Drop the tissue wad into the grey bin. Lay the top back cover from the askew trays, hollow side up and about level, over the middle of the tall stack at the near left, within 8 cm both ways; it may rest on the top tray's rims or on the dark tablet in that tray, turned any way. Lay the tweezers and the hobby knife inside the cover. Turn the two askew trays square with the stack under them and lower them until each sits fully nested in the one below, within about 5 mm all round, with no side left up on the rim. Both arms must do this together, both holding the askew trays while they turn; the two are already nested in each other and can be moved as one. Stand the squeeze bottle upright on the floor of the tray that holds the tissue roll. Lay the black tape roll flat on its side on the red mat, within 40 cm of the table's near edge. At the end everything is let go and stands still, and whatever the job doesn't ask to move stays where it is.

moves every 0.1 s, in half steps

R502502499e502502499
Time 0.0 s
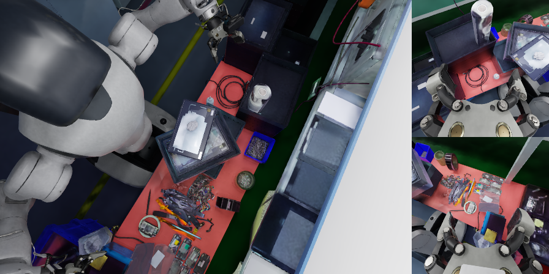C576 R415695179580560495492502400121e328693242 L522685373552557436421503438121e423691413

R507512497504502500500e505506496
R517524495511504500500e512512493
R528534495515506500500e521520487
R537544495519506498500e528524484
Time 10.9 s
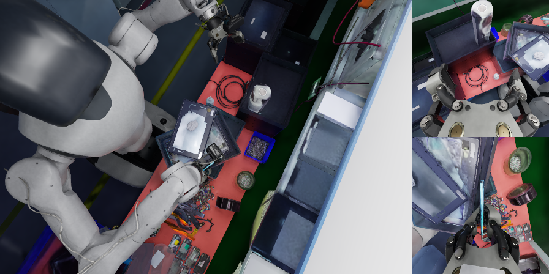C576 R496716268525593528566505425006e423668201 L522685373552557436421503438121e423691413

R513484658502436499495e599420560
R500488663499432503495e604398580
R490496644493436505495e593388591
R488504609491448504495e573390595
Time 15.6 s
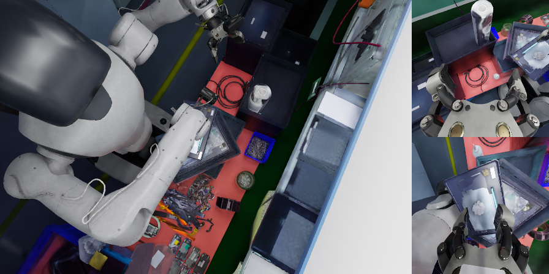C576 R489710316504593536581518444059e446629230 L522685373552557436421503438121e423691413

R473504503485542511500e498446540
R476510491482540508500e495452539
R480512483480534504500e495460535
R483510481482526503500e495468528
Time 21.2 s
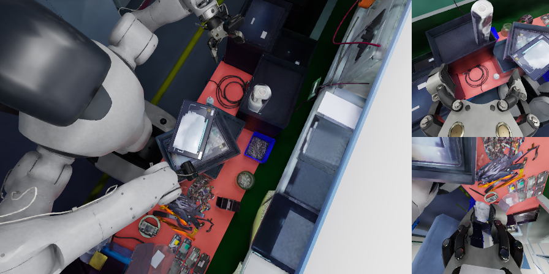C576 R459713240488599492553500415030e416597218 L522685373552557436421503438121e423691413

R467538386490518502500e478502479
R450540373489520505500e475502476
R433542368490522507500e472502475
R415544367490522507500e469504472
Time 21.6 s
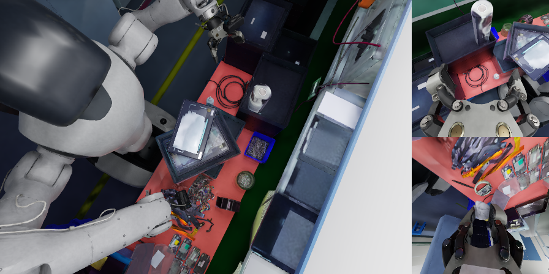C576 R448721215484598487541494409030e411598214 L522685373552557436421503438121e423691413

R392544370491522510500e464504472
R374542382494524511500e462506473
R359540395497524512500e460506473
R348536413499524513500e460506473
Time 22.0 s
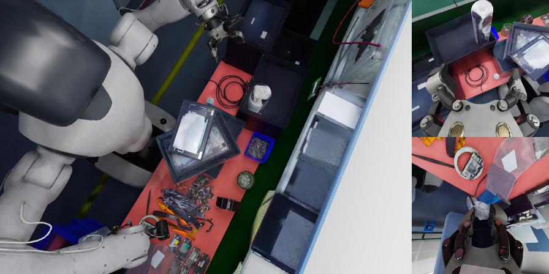C576 R423729192475596486528493404030e404599208 L522685373552557436421503438121e423691413

R341532433502524514500e461508475
R341528455504522514500e462508477
R345524473505522513500e463508479
R354518488505520513500e466508482
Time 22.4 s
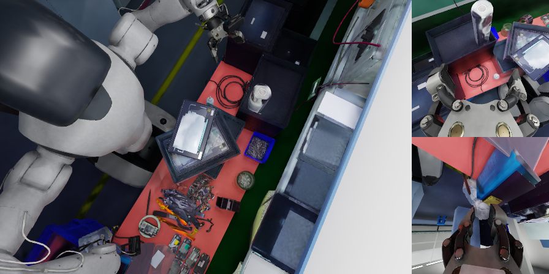C576 R392734183465593492514497401030e397600204 L522685373552557436421503438121e423691413

R370514501507518510500e470508485
R387510511508516509500e473506488
R408506513506514508500e478506490
R434504513504510505500e484504494
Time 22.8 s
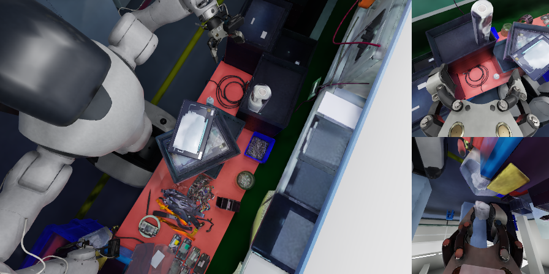C576 R371736185459591500505502400030e392601202 L522685373552557436421503438121e423691413

R461502510503506503500e490502496
R484500504e495502498
hold
hold
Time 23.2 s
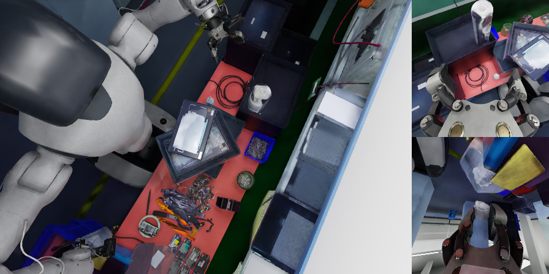C576 R368736186458591502503503400030e391602201 L522685373552557436421503438121e423691413

hold
hold
R500500500500500500540
R500500500500500500540
R500500500500500500529
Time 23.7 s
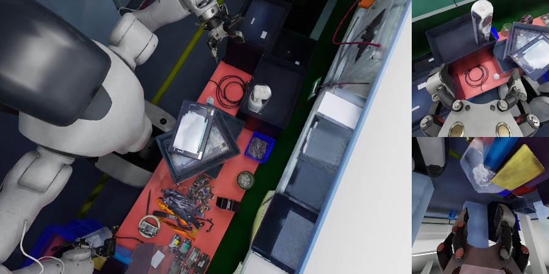C576 R368736186458591502503503400065e391602201 L522685373552557436421503438121e423691413

R500500500500500500511
hold
hold
hold
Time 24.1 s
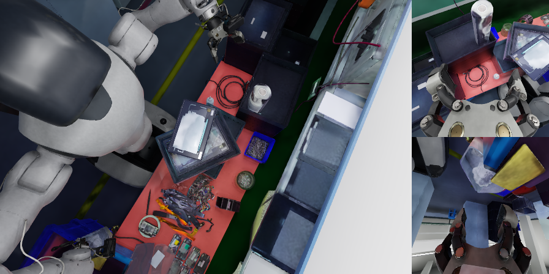C576 R368736186458591502503503400071e392601202 L522685373552557436421503438121e423691413

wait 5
R517500495499488498500e518496506
R564502492500456489500e560490522
R615508510506422484500e608488545
R631516553518406486500e634496565
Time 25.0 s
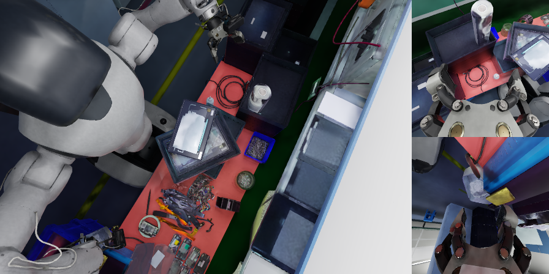C576 R385738187469595491539504408071e403600207 L522685373552557436421503438121e423691413

R610524590527410491500e629508567
R559520583523438497500e589512551
R518510542510472502500e543508525
R500502511501494502500
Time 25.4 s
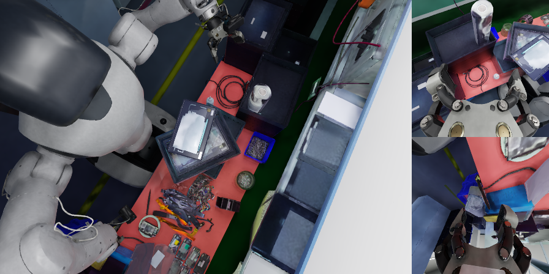C576 R397741199475596493569512428071e419602215 L522685373552557436421503438121e423691413

hold
hold
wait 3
R518510501503490497500e512508502
R559536512512468486500e536528502
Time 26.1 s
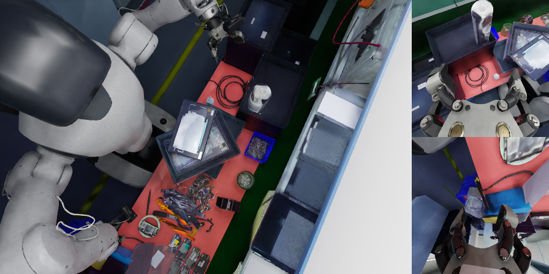C576 R401743199478597493573512433071e421604215 L522685373552557436421503438121e423691413

R604568540524442475500e561556505
R621586590537426469500e577578508
R605586638548424471500e577588513
R570568653551434476500e563582515
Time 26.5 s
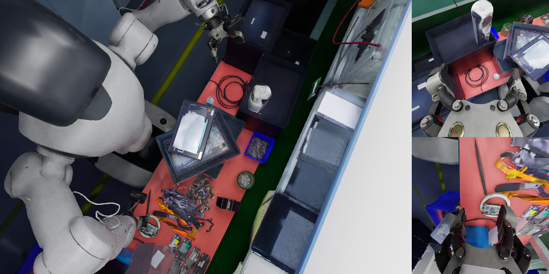C576 R424758219499599515597504478071e433616217 L522685373552557436421503438121e423691413

R533542614538456486500e540558511
R509518551516482497500e518528506
R500506511
hold
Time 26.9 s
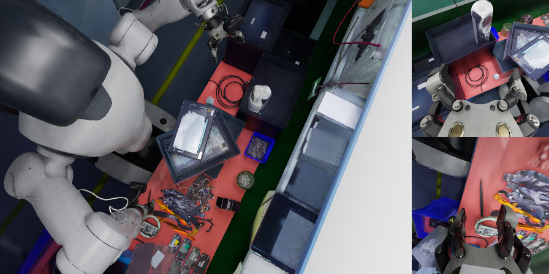C576 R427762230500596527600502491071e437622218 L522685373552557436421503438121e423691413

hold
hold
R501512502500498500460
R501524502500496500460
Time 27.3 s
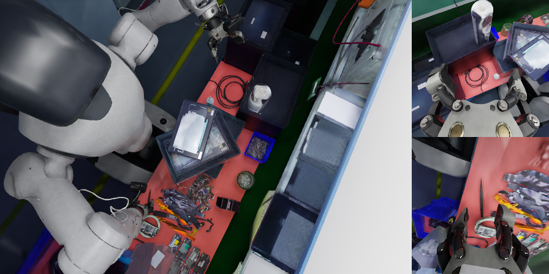C576 R427764230500596526600502492051e438624218 L522685373552557436421503438121e423691413

R500530504500494500470
R500528504500494500489
R499528503500496500493
R500530500500498500495
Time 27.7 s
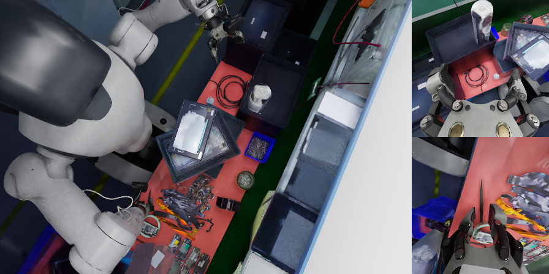C576 R427769230499597526600502495028e440629217 L522685373552557436421503438121e423691413

R501530502
R499528503
R498518501
R498508501502500499473
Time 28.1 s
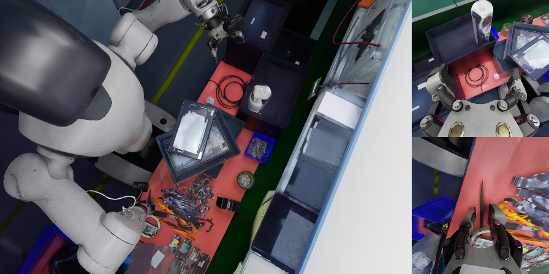C576 R427773230499596526600503496021e441634217 L522685373552557436421503438121e423691413

R502502499502500499473
R500500500500500500485
R499500498500502500493
R498500501500502500493
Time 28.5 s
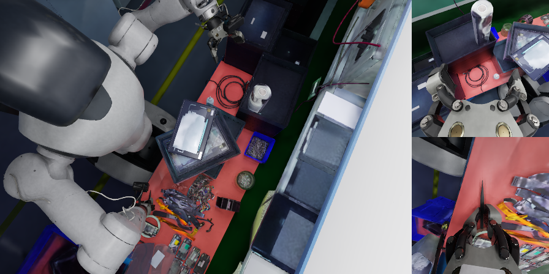C576 R427774230499596527600502496008e441634216 L522685373552557436421503438121e423691413

R500500500500500500493
R500488500
R500476500
R501468497
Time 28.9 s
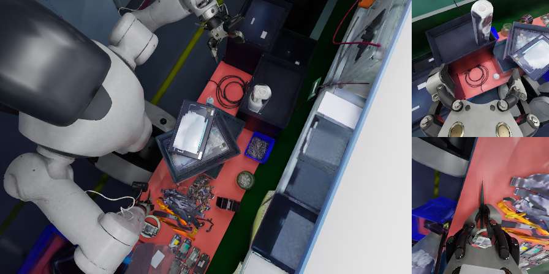C576 R427771231499596527600502495008e440631217 L522685373552557436421503438121e423691413

R501470497
R501470497
R502470499
R504470498
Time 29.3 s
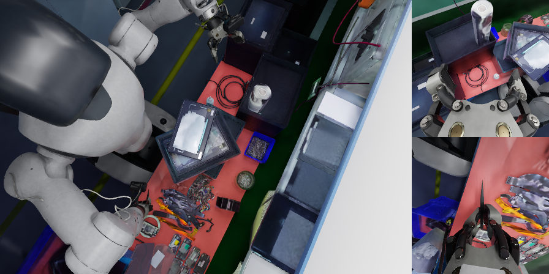C576 R427765231499596527600502495008e439626218 L522685373552557436421503438121e423691413

R503472497
R501482497
R501494497
hold
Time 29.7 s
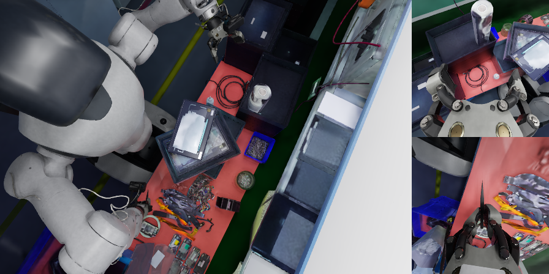C576 R427762230499596527600502496008e438622218 L522685373552557436421503438121e423691413

hold
R522494495497506497493e492490497
R577478482493520490493e471466484
R651444472493538479493e442438470
R710398467497552468493e414418461
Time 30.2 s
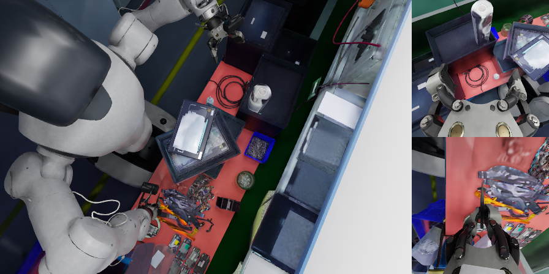C576 R445756226510597522597495476008e430615215 L522685373552557436421503438121e423691413

R734346478507556465493e390412460
R726302495517550462493e378420465
R695280513523538462493e380436473
R643296519523524466493e398456480
